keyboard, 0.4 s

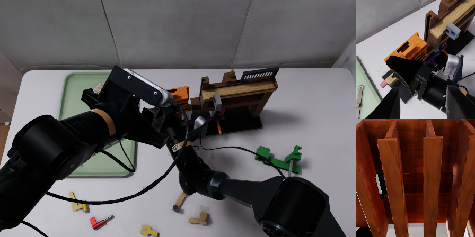R -50 667 344, -41 4 91, 2 100 -4, 66. L -62 477 239, 39 70 60, 84 0 -55, 38. Camera 864, 0 91 41, 100 0 0

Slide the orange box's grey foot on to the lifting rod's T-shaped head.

R> d3 f6 w1 x41
